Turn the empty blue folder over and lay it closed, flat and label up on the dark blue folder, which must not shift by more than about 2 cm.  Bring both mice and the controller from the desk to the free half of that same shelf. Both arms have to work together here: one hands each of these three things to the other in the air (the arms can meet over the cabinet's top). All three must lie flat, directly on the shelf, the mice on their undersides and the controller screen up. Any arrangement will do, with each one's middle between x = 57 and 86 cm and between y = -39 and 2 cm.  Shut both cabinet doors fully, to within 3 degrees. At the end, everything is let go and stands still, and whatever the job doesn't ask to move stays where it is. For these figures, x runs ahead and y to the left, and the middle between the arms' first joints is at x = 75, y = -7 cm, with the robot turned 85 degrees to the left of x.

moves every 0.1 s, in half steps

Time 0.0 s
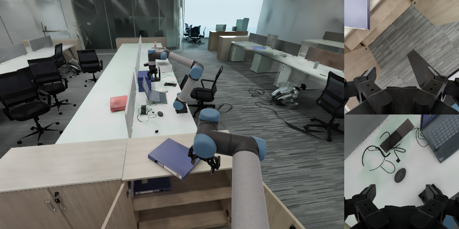C532 R447664700499600501556500583085 L537659389500600500584500445085

R508508528502506501500 L485512529504490501500
R517518555502510501500 L470522556506478502500
R528528592504518501500 L449540593510464501500
R533534606504520501500 L438548609510458501500
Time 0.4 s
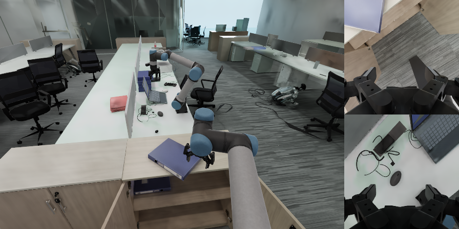C532 R450667712498600503562499579085 L531664401499600505591503459085

R539540625505526504500 L429554623512452502500
R541544632505526504500 L429554623511452503500
R544546639505528504500 L429554623513452504500
R542546638506526502500 L429552623514452502500
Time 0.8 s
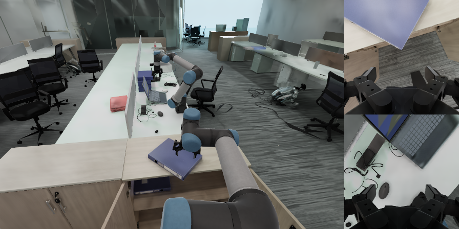C532 R456674733496600506573498569085 L520672421495599511599506485085

R544546637506526502500 L429552623512452502500
R544546637506526502500 L429552623512452502500
R544546637506528502500 L429554623511452503500
R542546636506528502500 L429554623514452502500
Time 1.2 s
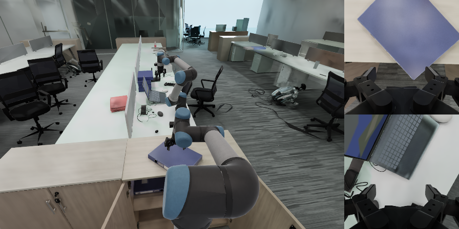C532 R464682759496599511584497555085 L507681444490598518598507516085

R542546636503528503500 L429554623512452502500
R542548636503526503500 L427554622512452502500
R542548636503526503500 L428554620511452503500
R543550634506526502500 L427556622514452502500
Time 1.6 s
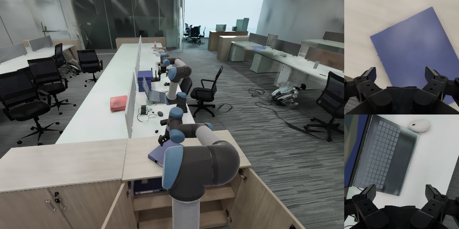C532 R472689784497599516592497539085 L494690467482596522589506545085

R543548634503528503500 L430556621512452502500
R543548634503528503500 L429556623512452502500
R542548636503528503500 L429560616510456503500
R542548636505526504500 L426564611510460503500
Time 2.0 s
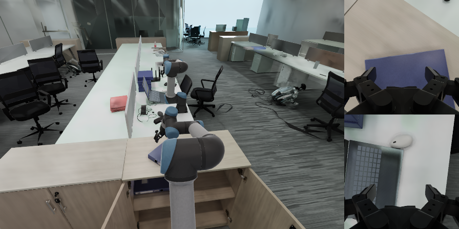C532 R480698813498598520598498520085 L480701493473593523569502572085

R541546634505526504500 L424582592506474502500
R541544632505526504500 L422596579504484501500
R535538613504524501500 L437610550500494500500
R532532595504520501500 L452612535
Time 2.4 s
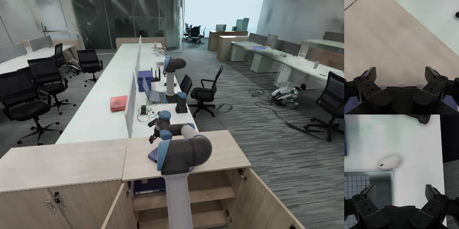C532 R487706836499597524600499505085 L467718507470593523562500579085

R521522563502514501500 L486596506
R516516544499510502500 L507578492
R507508519 L532546472
R504506507 L540528466
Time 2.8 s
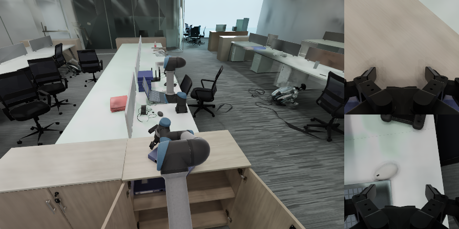C532 R489708843500597524600500499085 L468730506470593523561500579085

L545510463
L541502467
R501504498 L540500470
R501504498 L538498470
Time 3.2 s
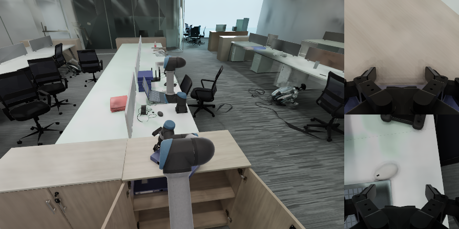C532 R489708843500597524600500499085 L476731499470593523561500579085

L530498478
L522498484
L505480497
L494460505
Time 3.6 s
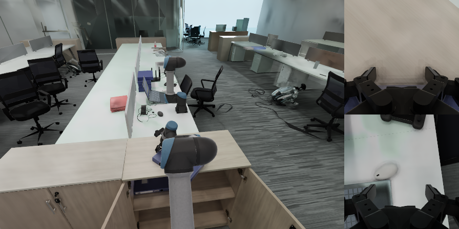C532 R489708843500597524600500499085 L479729497470593523561500579085

L494426505
L501408498
L523398473504498499500
L539404453509496498500
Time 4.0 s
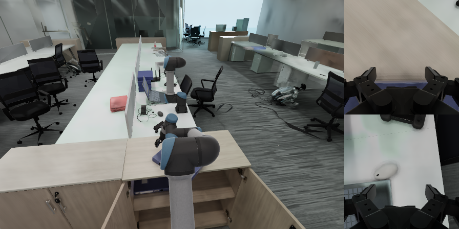C532 R489708843500597524600500499085 L479716497470593523561500579085

L565426424514492496500
L578444409516488495500
L589462393519486493500
L589466391521486494500
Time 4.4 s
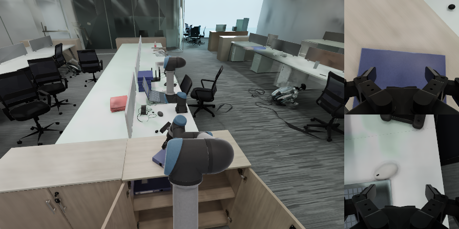C532 R489708843500597524600500499085 L494704478472591531554488583085

L591470387521486494500
L593470388521486494500
L591472392521486494500
L589476393525484493500
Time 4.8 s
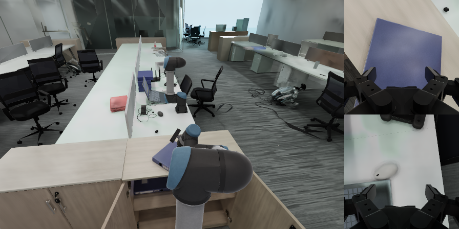C532 R489708843500597524600500499085 L511699458472587541546475585085

L583488404536478490500
L580498416546472487500
L573512432559464485500
L567520443568460483500
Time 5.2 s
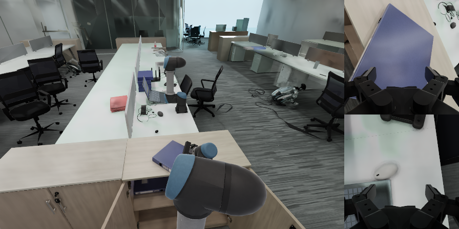C532 R489708843500597524600500499085 L525699444469573561526445579085

L564528448577456481500
L564530448579456480500
L558530453570458482500
L553528457563462484500
